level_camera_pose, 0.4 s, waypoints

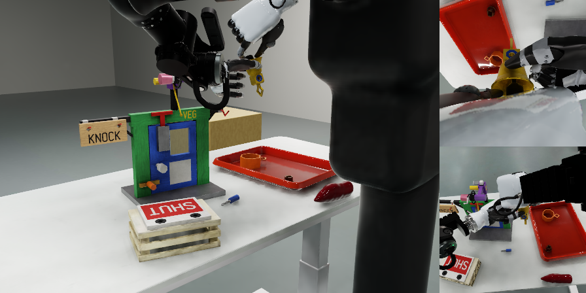R 74 39 992, -6 88 46, -88 18 -45, 26, tips -29 106 192, -37 162 215, -42 112 160, -63 117 152, -84 123 145. L 83 62 987, 86 -22 45, -41 22 89, 37, tips 22 115 189, 23 188 198, 32 129 148, 54 134 141, 75 138 136. Camera 391, 0 25 97, 100 0 0
R518510498494588546412518455026t500500500i500500500m500500500r500500500l500500500 L521515497586478545459522589037t500500500i500500500m500500500r500500500l500500500

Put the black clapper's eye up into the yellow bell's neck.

R518508498494588546412518455032 L521515497586478545459522589000
